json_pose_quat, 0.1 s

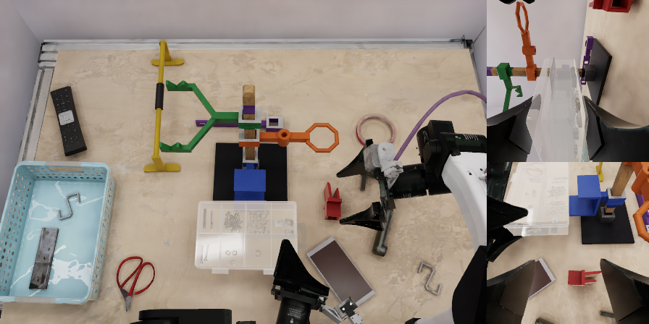R 274 -176 172, 0 94 -34, 100 0 -1, 88. L 182 -74 107, 96 -28 0, -1 -4 -100, 52. Camera -7 1 983, 40 2 -92, 0 -100 -2
{"right": {"position": [0.274, -0.176, 0.172], "rotation": [0.409, -0.584, -0.576, -0.401], "gripper": 0.088}, "left": {"position": [0.182, -0.074, 0.107], "rotation": [0.414, -0.436, 0.557, -0.573], "gripper": 0.052}}

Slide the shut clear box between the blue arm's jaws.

{"right": {"position": [0.276, -0.177, 0.173], "rotation": [0.403, -0.582, -0.581, -0.402], "gripper": 0.089}, "left": {"position": [0.184, -0.076, 0.107], "rotation": [0.430, -0.419, 0.568, -0.563], "gripper": 0.011}}
